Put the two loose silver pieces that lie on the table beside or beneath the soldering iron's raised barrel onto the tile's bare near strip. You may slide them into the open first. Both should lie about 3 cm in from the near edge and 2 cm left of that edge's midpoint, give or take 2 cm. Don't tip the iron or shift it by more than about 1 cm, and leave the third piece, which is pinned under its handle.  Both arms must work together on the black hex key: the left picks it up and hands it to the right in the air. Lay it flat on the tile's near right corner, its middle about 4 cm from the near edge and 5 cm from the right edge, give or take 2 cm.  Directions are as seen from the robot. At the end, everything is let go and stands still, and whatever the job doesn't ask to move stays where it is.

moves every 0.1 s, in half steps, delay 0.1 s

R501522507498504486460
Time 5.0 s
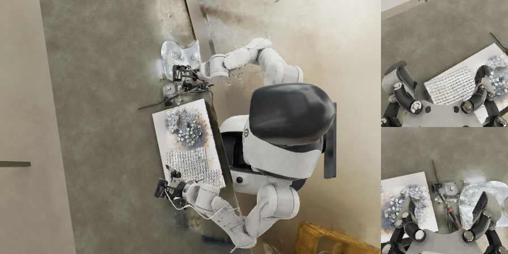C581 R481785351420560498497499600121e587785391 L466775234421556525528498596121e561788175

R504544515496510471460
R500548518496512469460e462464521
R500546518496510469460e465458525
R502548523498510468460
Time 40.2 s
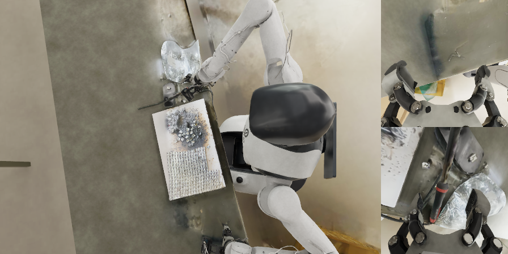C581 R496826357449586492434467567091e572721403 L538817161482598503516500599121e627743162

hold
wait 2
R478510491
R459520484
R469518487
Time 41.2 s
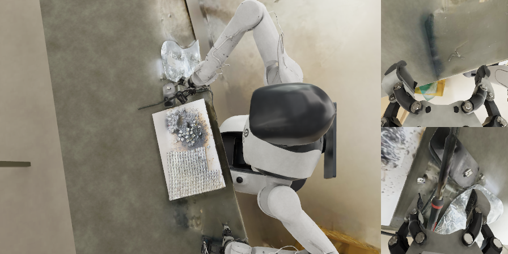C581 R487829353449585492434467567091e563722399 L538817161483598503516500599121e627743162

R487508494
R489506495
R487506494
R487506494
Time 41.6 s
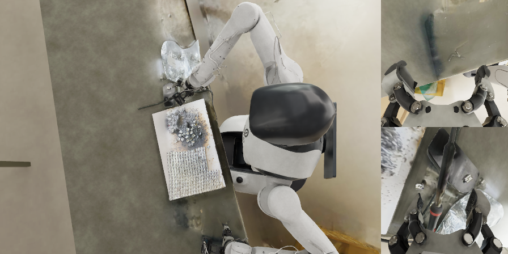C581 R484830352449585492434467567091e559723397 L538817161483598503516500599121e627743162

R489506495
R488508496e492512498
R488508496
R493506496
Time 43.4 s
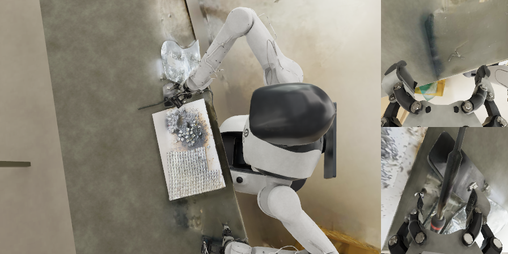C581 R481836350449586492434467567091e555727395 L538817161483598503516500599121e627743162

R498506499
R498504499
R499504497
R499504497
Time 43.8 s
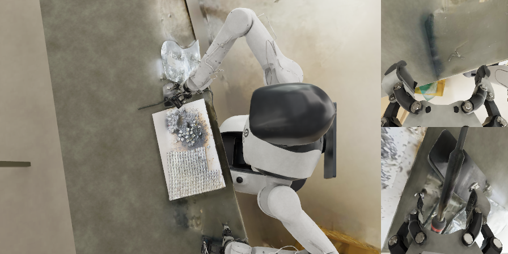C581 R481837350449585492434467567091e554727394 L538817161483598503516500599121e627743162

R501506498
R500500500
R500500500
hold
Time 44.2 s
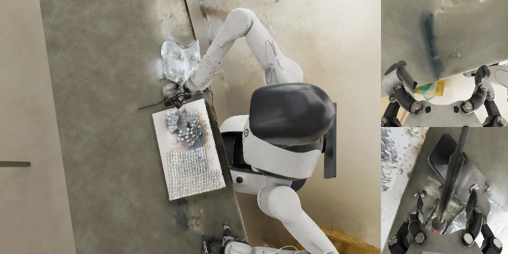C581 R481837350448585492434467567091e554727394 L538817161483598503516500599121e627743162

hold
R500504500
R500506500
R505506503
R511506505
R520506510
R530506513
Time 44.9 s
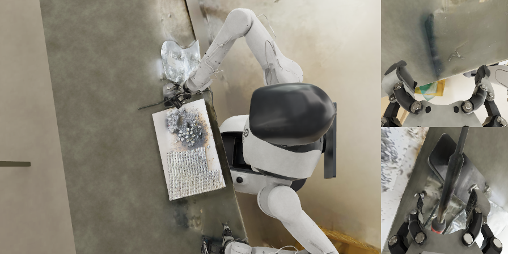C581 R481837350448585491434466567091e555727395 L538817161483598503516500599121e627743162

R531506513
R531506513
R530506515
R530506515
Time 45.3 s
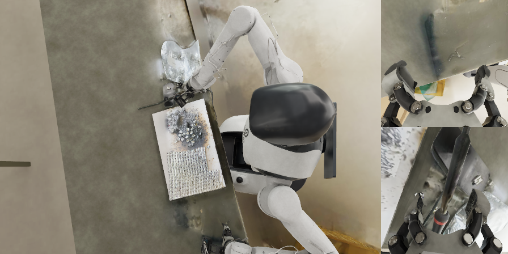C581 R485837352448585491434466567091e558727397 L538817161483598503516500599121e627743162

R530506515
R533506514
R533506514
R531506513e530510517
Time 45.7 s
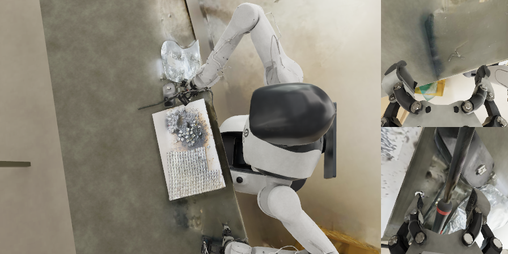C581 R490837354448585491434466567091e562727399 L538817161483598503516500599121e627743162

R527506513e526510515
R524506510
R517502506
R512496504
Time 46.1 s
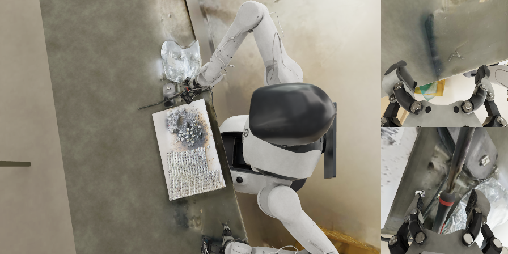C581 R494837356448585492434466567091e567728402 L538817161483598503516500599121e627743162

R506484501
R500472500
R497458501
R499452502
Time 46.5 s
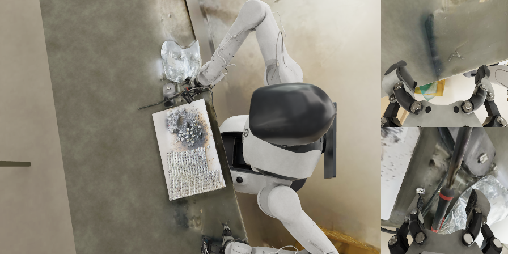C581 R495833356449586492434467567091e569726403 L538817161483598503516500599121e627743162

R498468499
R498488499
hold
hold
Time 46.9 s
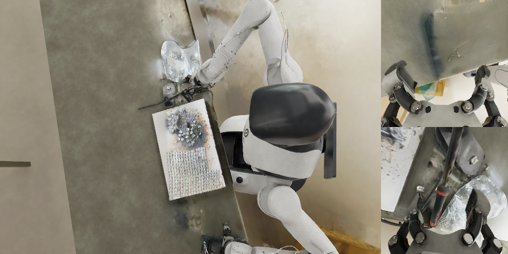C581 R495828356449585492434467567091e572724404 L538817161483598503516500599121e627743162

hold
R501478498498506499460
R501458498498510499460
R498462495495520497460
R499478493492530494474
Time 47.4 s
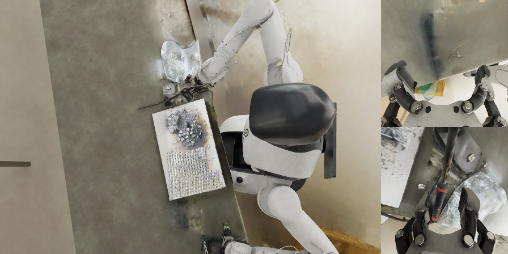C581 R496824356450586494438469572053e574724404 L538817161483598503516500599121e627743162

R502490492492532494485
R504496491493532492495
R507500490491532491500
R504500491491532491500e486516497
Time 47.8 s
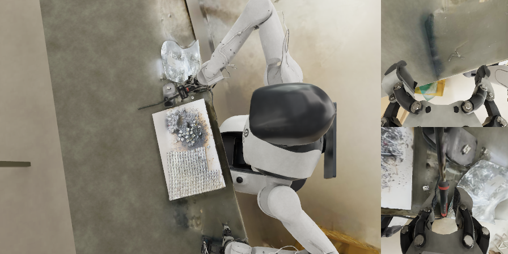C581 R497822355455589501458478588033e571724403 L538817161483598503516500599121e627743162

R504502493491532491500e486518497
R504502491490532493500
R504504493493532492500
R504504493493532492500
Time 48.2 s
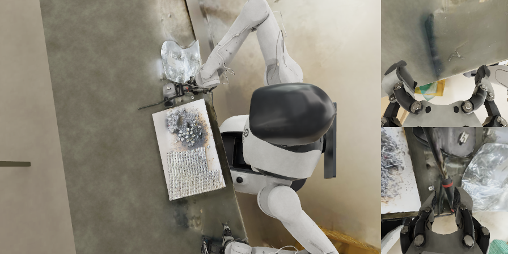C581 R499822354462592506480485597033e569727402 L538817161483598503516500599121e627743162

R502502492492534494500
R502502492490534493500
R502504492491532491500
R504504493493532492500
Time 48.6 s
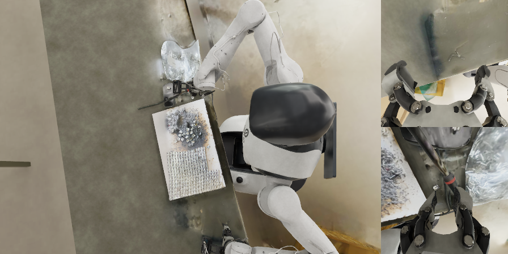C581 R500823353469595509502491600033e565728401 L538817161483598503516500599121e627743162

R504504493493532492500
R502504492490534493500
R499500497495534493500
R499498502496532494500
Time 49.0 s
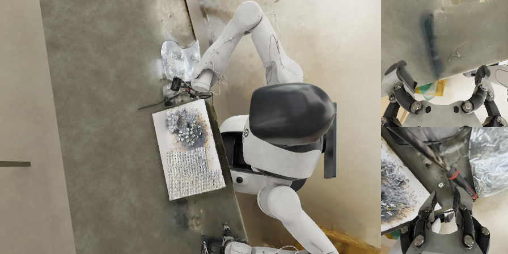C581 R502824351478597508527498596033e561726399 L538817161483598503516500599121e627743162

R499500502495532493500
R502502501493534492500
R501502498495534493500
R501504498495532493500e484484483
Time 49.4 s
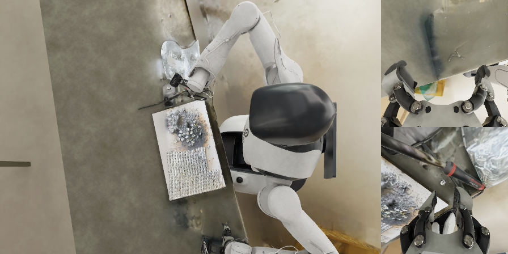C581 R503824350486599507550501587033e557721395 L538817161483598503516500599121e627743162

R503506499495532493500
R500506500495534493500
R503510495491534491500
R503510495493532492500e486484484
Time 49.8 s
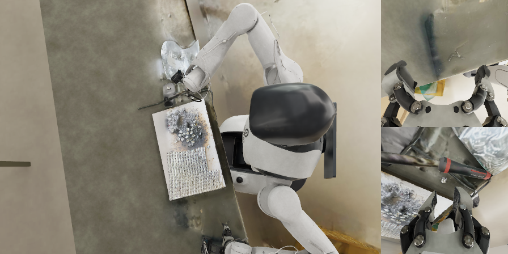C581 R504826349494600505570501572033e555720393 L538817161483598503516500599121e627743162

R504518497493530492500e480478477
R501522503496526494500
R500518504499518497500
R501518503501506498500e484484479
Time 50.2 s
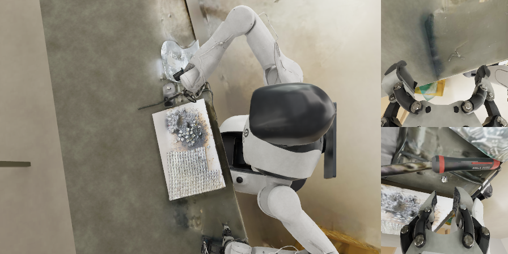C581 R505829348499600500583501556033e552718390 L538817161483598503516500599121e627743162

R501516503e480476472
R499512506
R498512504
R499514502
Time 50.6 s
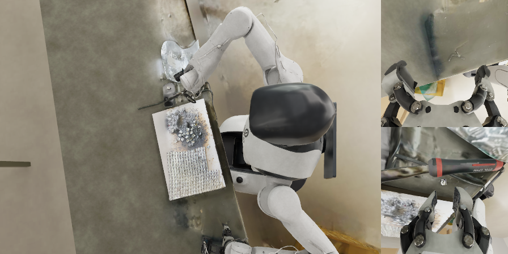C581 R505832348500600500584500555033e549715386 L538817161483598503516500599121e627743162

R502516501e483484476
R500512500e483478471
R499502506
R497500505
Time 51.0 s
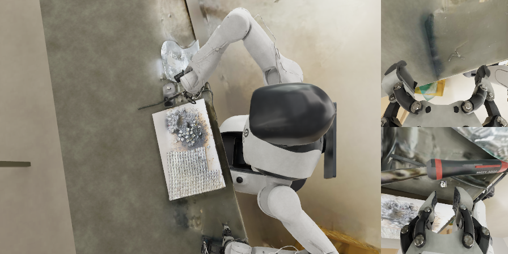C581 R505834347500600500584500555033e547714383 L538817161483598503516500599121e627743162

hold
hold
R497504501
R497510501
R500512500
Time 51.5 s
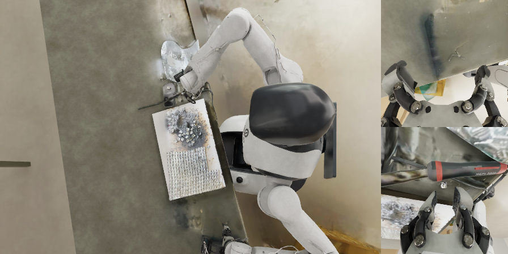C581 R505834348500600500584500555033e546714383 L538817161483598503516500599121e627743162

R502514501e490494484
R500514500e487492480
R501510503
R499510502
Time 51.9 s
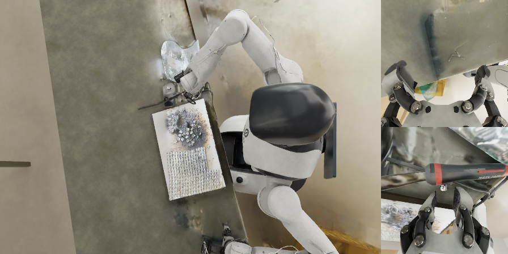C581 R505837348500600500584500555033e544714381 L538817161483598503516500599121e627743162

R502512501
R502512501
R502512501
R500510500e491496487
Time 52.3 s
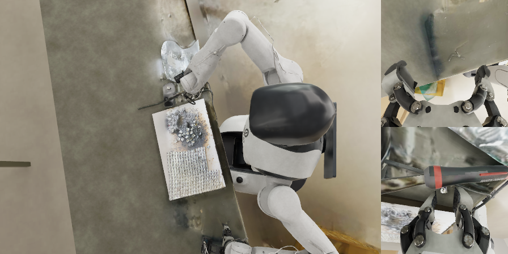C581 R505839348500600500584500555033e544714380 L538817161483598503516500599121e627743162

R500508500e491494487
R501504503
R499504502
R499506502
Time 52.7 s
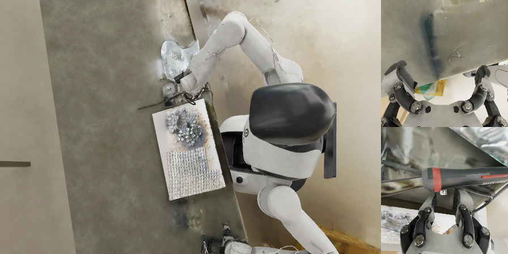C581 R505840348500600500584500555033e542714378 L538817161483598503516500599121e627743162

R500506500
R500506500
R500508500
R500500500
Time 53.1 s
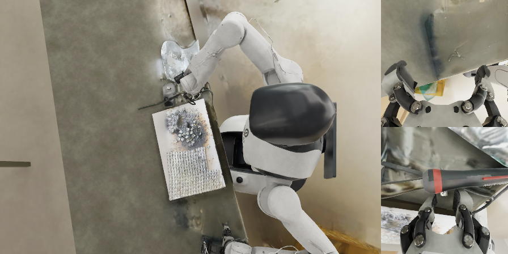C581 R504840348500600500584500555033e542715378 L538817161483598503516500599121e627743162

R500500500
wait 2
R500502500500500500495
R500504500500500500495
R500504500500500500494
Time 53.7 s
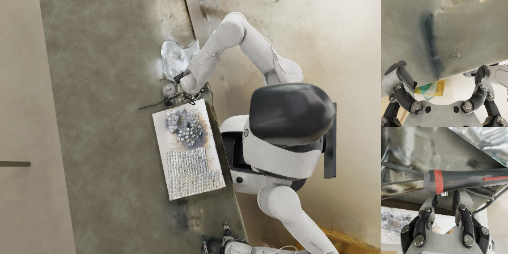C581 R504841348500600500584500555028e542715378 L538817161483598503516500599121e627743162

R502504501500500500494
R504504500500500500494
R504504500500500500494
R505504503501500498494
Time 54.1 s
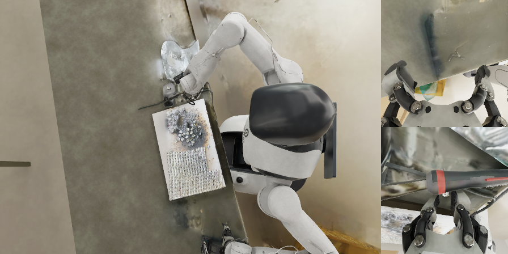C581 R503841348499600500584501554022e542715378 L538817161483598503516500599121e627743162

R505504503501500498494
R505504503501500498494
R504504500501500498494
R504504500501500498494
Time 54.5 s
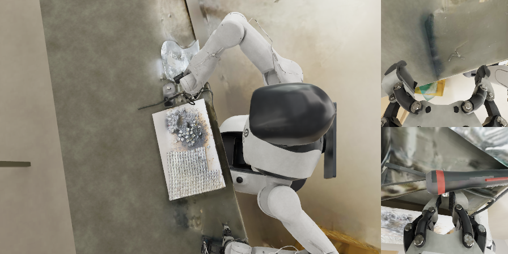C581 R504841348499600500584501554014e542715378 L538817161483598503516500599121e627743162

R506504501500500500495
R506502501500500500495
R506502501499500497495
R505502503499500497495
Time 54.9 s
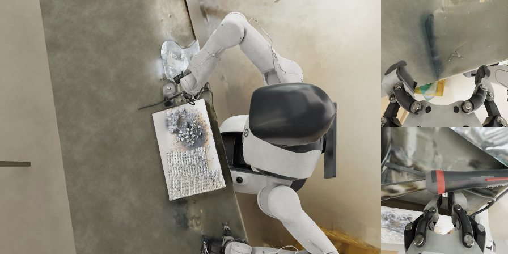C581 R504841347499600500584501554011e542715378 L538817161483598503516500599121e627743162

R501502503500500500507
hold
R501502503
R501500503 L502504501502494496460
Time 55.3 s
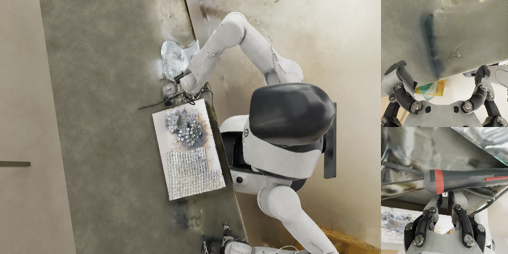C581 R504841347500600499584501554011e542715378 L538817161483598503516500599121e627743161

R501496503 L505506503504486493460
R501490503 L505508503504484491460
R499484502 L505508503504486491464
R500480500 L505510503504486493476
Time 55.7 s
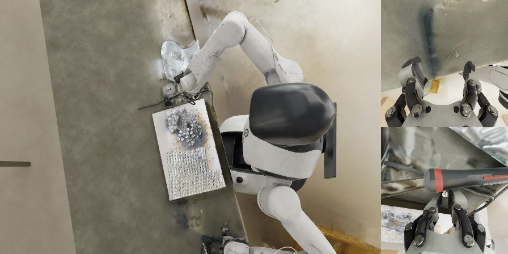C581 R504840348500600499584501554011e543714379 L540818162487599504506497600070e625743160

R500476500 L505510503502484492489
R503460499500498500500 L507508504503484490500
R504446497500496500500e519456494 L505508503504486491500
R506454479500482500500e511458483 L505510503504486491500
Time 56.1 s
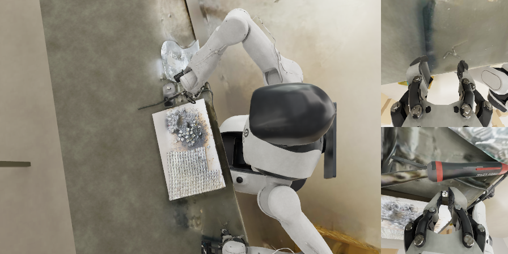C581 R505833347500600499583500555011e545710379 L541820162493600504495495600053e623743158

R512468463502468501500 L505510503504484491500e484486487
R517482453500464500500 L505508503504484491500e484484487
R516488450500464500500 L507508499502486492500
R515494452500464500500 L506508501502486492500
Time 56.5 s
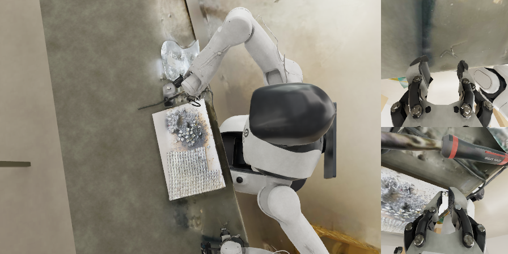C581 R507828341500600500570500571011e545704375 L542821163498600507483493598053e620742156

R515494452500462500500e486482462 L509510504504484491500
R515496452499462502500e487482460 L507510504504484491500
R516494454502462501500 L505508503504484491500e483490489
R517494453500464500500 L505508503504486491500e483488489
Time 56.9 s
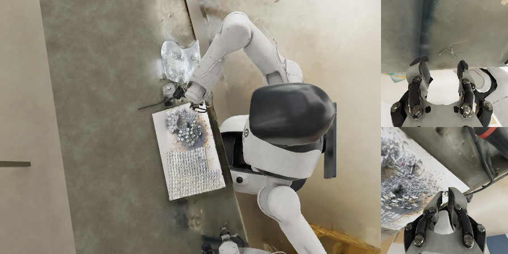C581 R510827331500600500548500587011e543702368 L543823164503599510472491595053e617742155

R514494449500464500500 L507508499503486490500
R515494452500464500500 L506510501503484490500
R516496450500462500500 L505510503503484490500
R517496453500462500500 L505508503504486491500
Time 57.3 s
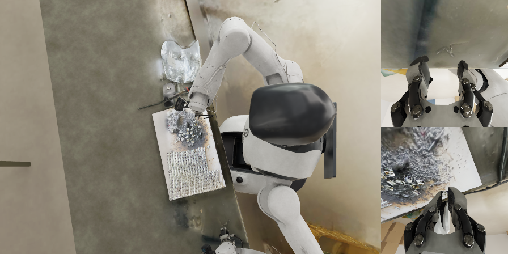C581 R513826322500600500524500597011e540700362 L545825164509599513461491591053e615740153

R516496450498462499500 L507508504504486493500
R516496450498464499500 L505508503504484493500
R515494452499464502500 L505508503504484491500e486490493
R517494453500462500500 L505510503504484491500e484488492
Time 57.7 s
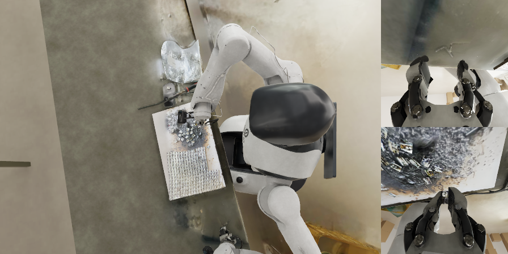C581 R516825312500600500498500600011e539699355 L546826165513598517450491586053e613741152

R517494453500462500500e491504473 L507510499503484490500
R513496451499464502500e490506475 L509510500503484490500
R516496450500464500500 L508508502503486490500
R517496448500462500500 L505508503504486491500
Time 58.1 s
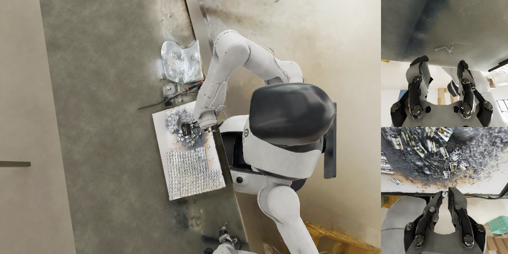C581 R520824303500600500471500596011e537699348 L547828166517596521440493580053e610740151

R514496449500464500500 L504508504504484493500
R516498450500464500500 L505508503502484492500
R515500447499464502500e492508467 L505510503504484491500e487494494
R519508445499466502500e487520467 L504510502504484491500e486492493
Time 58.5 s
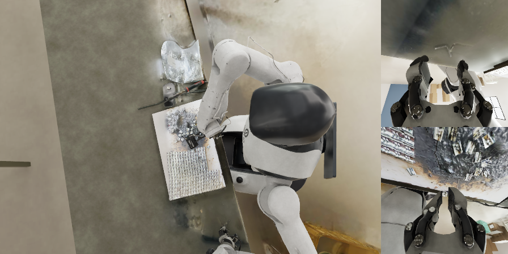C581 R523824293500600500447500585011e536699340 L548830167520594526431494572053e609740150

R521516444498470499500 L508508497502488492500
R519516458499478497500 L506506501501492494500
R513518470500490500500 L504506502501492494500
R510522476 L502506501502490496500
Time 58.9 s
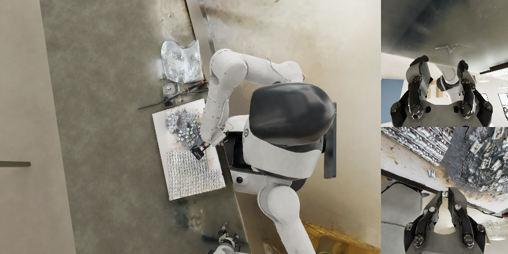C581 R526827284500600500432500574011e534703333 L550831167523593530425497566053e607740149

R511522479e483534498 L503504499502492496500
R509516482e482532504 L503504499502494496500e495492497
R510510485
R505508489 L504502497499496497500
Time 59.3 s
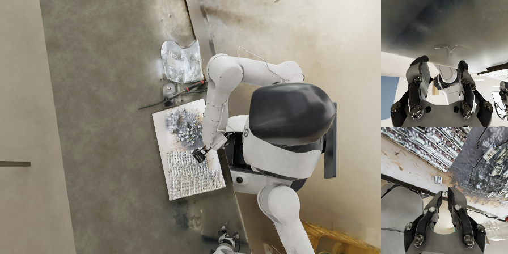C581 R528830281500600500432500574011e532707332 L550832168523592532422498563053e606739149

R504510491 L503502499501494498500
R505510489 L502504501502494496500
R505510489e490524506 L502504501502492496500
R505510489e488526510 L502504501499494497500
